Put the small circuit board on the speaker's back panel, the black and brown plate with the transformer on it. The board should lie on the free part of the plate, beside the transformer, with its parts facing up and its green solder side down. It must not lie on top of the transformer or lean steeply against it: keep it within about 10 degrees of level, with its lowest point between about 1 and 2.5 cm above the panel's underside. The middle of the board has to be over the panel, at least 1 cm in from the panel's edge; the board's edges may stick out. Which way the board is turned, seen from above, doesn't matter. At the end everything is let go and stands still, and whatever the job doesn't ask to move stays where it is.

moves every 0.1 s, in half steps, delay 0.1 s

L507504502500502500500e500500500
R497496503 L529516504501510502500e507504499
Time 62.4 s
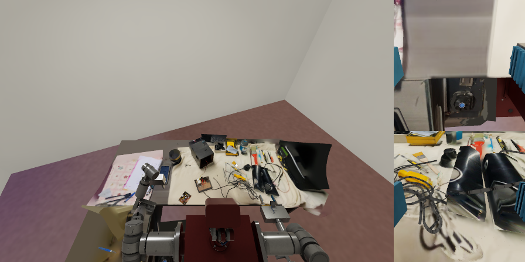C547 R615778350497535594600502502075e612746214 L425780367503600502600497502074e408751327

R497496503 L553526507503520503500e513508500
L577538508504528505500e517508501
L596546502505534503500e518512500
L610552494507540502500e523514499
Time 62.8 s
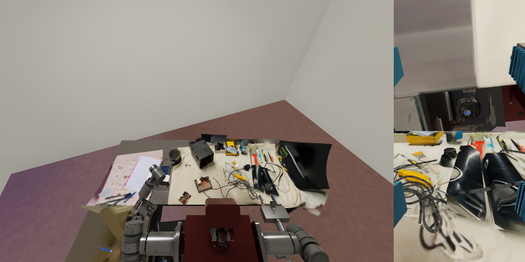C547 R615778350497535594600502502075e612746214 L436785370501600506599500487074e409752327

L618556481506542500500e524514498
L620556469504542499500e524514498
L613552460505540496500e523514496
L597544454503536495500e522512495
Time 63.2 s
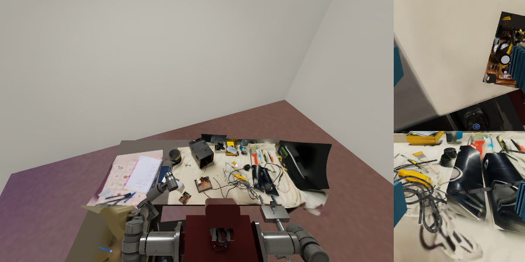C547 R615778350497534594600502502075e612746214 L462797366504599511590501456074e414755327

L576534457502528496500e517510496
L548522470499516498500e514506498
L521512482497506500500e507502499
L508506491
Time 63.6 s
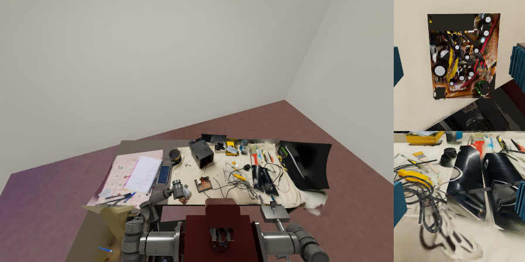C547 R615778350497534594600502502075e612746214 L472801360507599511583501445074e416756327

L505504493
L505502493
L504504492
L505504490
L506504492
L505504493
L505504493
L505504493
L504504492
L505502490
L506504492
L505504493
L504504492
L504510489
L505514488
L505516488e516526476
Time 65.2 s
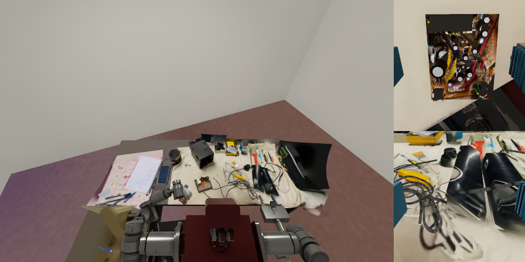C547 R615778350497534594600502502075e612746214 L472802360507599511583500445074e417757326

L505516488e522530471
L507514486
L507512486499502498500
L505512488
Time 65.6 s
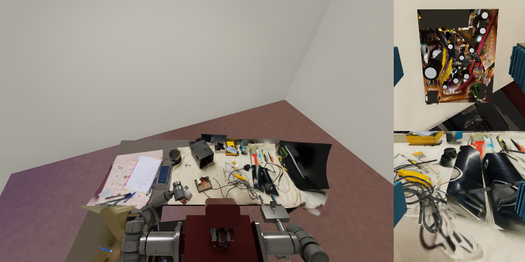C547 R615778350497534594600502502075e612746214 L473805359508599511583500445074e419761322

L505510488e520520478
L504510489e526522475
L507510489496502498500
L507508489
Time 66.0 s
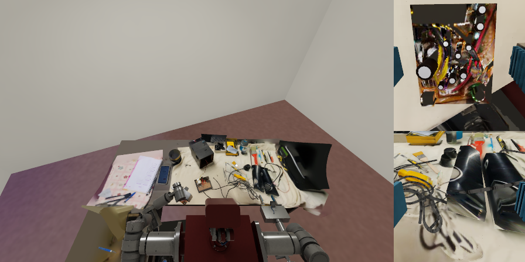C547 R615778350497534594600502502075e612746214 L472806358508599511583500444074e421763319

L505508490
L506508492e518514484
L506508492e523516483
L508508491
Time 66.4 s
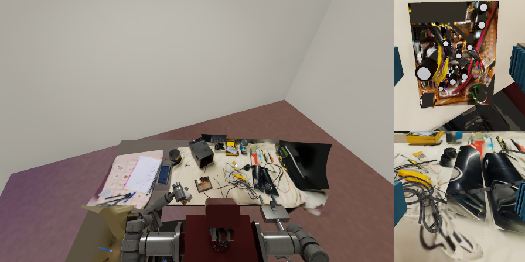C547 R615778350497534594600502502075e612746214 L473807358508599511582499443074e422764318

L505508493
L505508493
L506508492
L508508494e518510487
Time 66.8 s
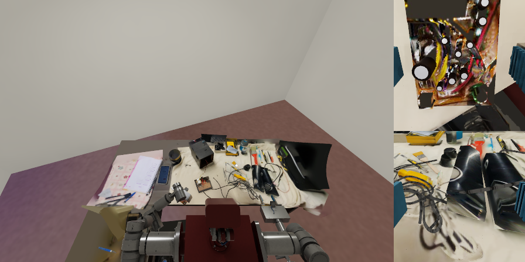C547 R615778350497534594600502502075e612746214 L472808358508599510583499444074e423765316

L508508494e520512486
L506508492
L505506493
L506504492
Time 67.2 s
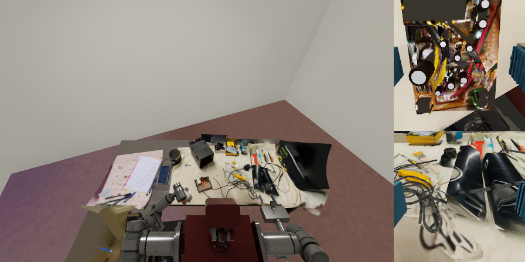C547 R615778350497534594600502502075e612746214 L473809358508599511583499444074e425767314

L506502492
L506502492
L505504493
L505504493
L506502492
L508502494
L508502494
L506502492
L506504492
L505504493
L505502493
L506502492
L505504493
L505506496
L506508495
L505508493
L505508493
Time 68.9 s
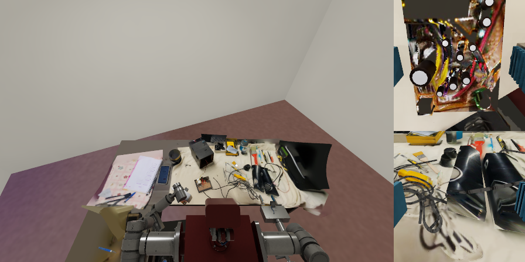C547 R615778350497534594600502502075e612746214 L472810358508599510583499444074e425767314

L506506492e514508488
L506504492498502501495e515508490
L506504492499500498495
L506504492499502498490
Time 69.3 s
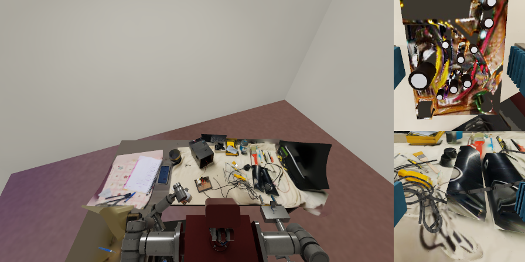C547 R615778350497534594600502502075e612746214 L472810358508599511583499444070e426767313

L508502494497502500490
L508502494498502501490
L506502492500500500495
L506502492499500498495
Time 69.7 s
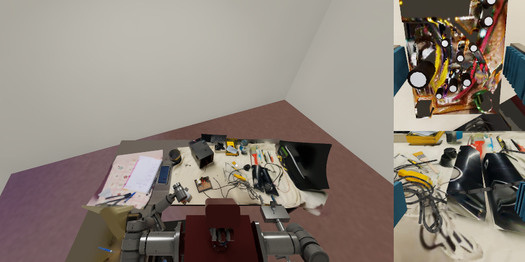C547 R615778350497534594600502502075e612746214 L472810359508599511583500444066e426767313

L506498492499502498495
L506492495499502498505
L508484494
L506480492
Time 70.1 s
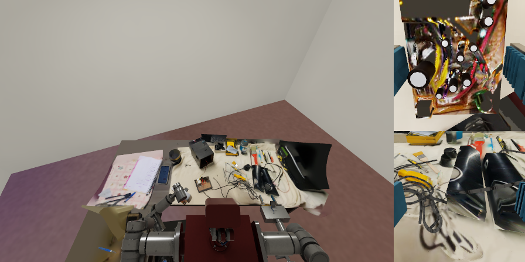C547 R615778350497534594600502502075e612746214 L472809358508599511583500444066e426767314

L506480492
L506480495
L506478495
L508478494e522498505
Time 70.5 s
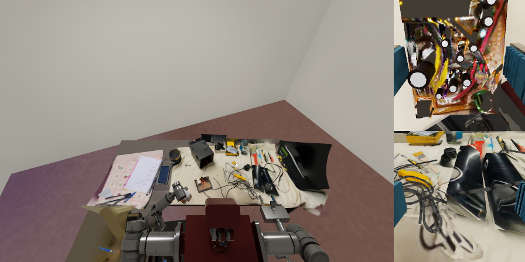C547 R615778350497534594600502502075e612746214 L472804358508599511583500444066e428766315

L508480494e522498505
L508480494
L506488495
L506498495
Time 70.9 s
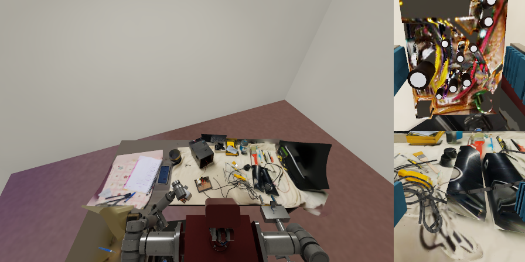C547 R615778350497534594600502502075e612746214 L472800358508599511583499444066e430765317

L505502493
L505504493
L505504493
L508502494
L508502494
L506502495
L505502493
L505502493
L506502495
L508502494
L506504492
L526500499499506498500e508492512
L577488513500520497500e521468543
L626476522502532496500e534438574
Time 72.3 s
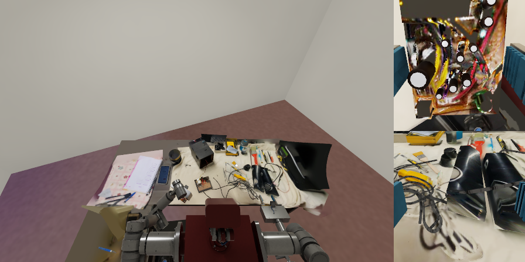C547 R615778350497534594600502502075e612746214 L475799359508599510581499441066e432763320

L643470520500534497500e541414589
L625474512500530500500e541404583
L590482508500520503500e536412564
L551492504500510506500e525440539
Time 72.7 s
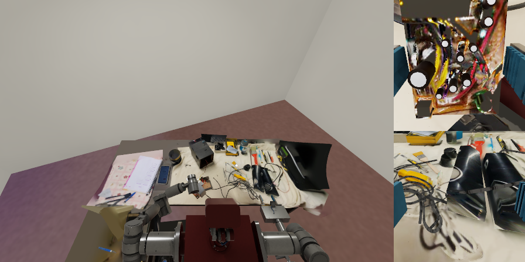C547 R615778350497534594600502502075e612746214 L501794364512599509567498426066e438747335

L521496498e514474514
L508502494
L504504492
L504504492
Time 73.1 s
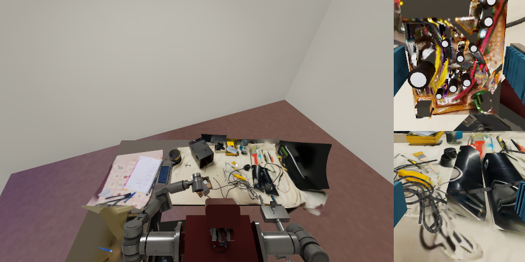C547 R615778350497534594600502502075e612746214 L506792365511599509565500424066e441740340

L502504493
L502504493
L504504492
L504502492
L504502492
L502502496
L502502496
L503502495
L503502495
L502502496
L502502496
L502502496
L502504496
L502502496
L503502495
L503502495
L508502504
L516502513
L519502516e532508488
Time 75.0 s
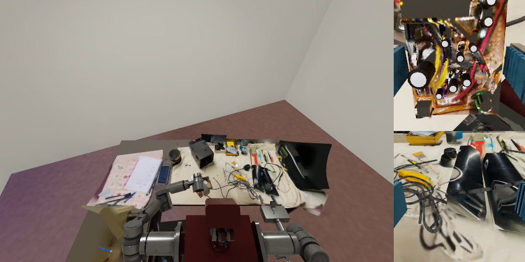C547 R615778350497534594600502502075e612746214 L506793366510599509565500424066e443740339

L521504516e535512483
L522506513
L521504516
L521504516
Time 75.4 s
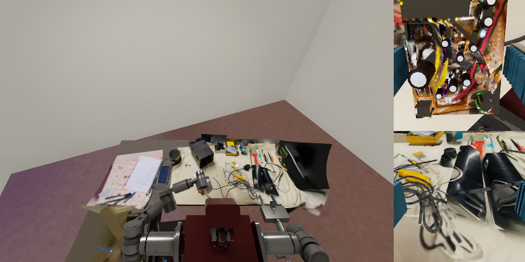C547 R615778350497534594600502502075e612746214 L510794370510599508565500424066e449740338

L520506514
L520508514e528498492
L520510514e528498492
L522512513
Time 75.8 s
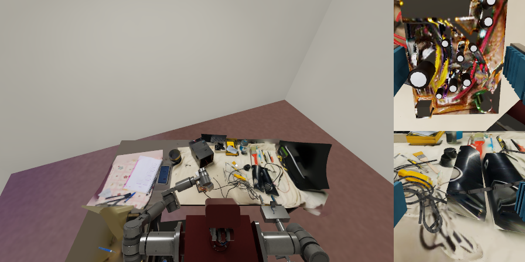C547 R615778350497534594600502502075e612746214 L514795374510599508565500424066e453738338

L519514513
L512508505
L511510504
L511514507
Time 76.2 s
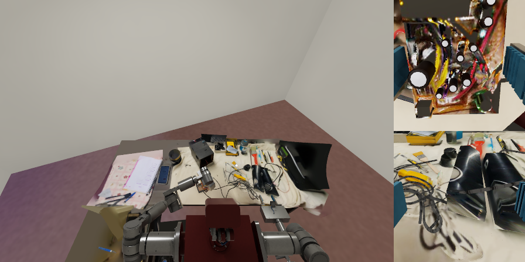C547 R615778350497534594600502502075e612746214 L516797377510599508565500424066e456736338

L510512505
L508512501
L508514501
L507516499
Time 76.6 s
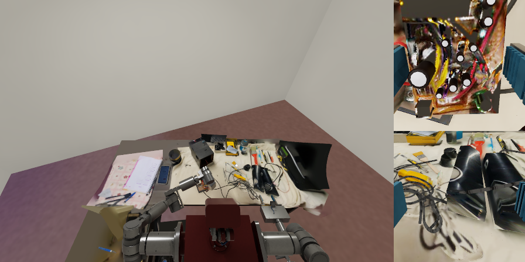C547 R615778350497534594600502502075e612746214 L518800378510599508565500424066e457736337

L507512499
L504512499
L503512497
L502510496
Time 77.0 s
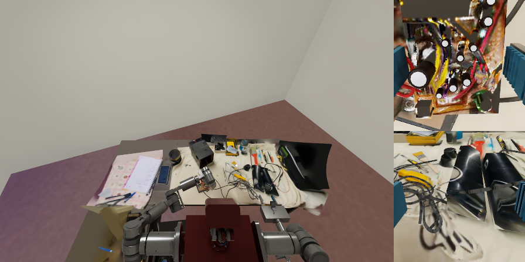C547 R615778350497534594600502502075e612746214 L518802379510599508565500424066e458736337

L502510496
L503510497
L505508496
L503506495
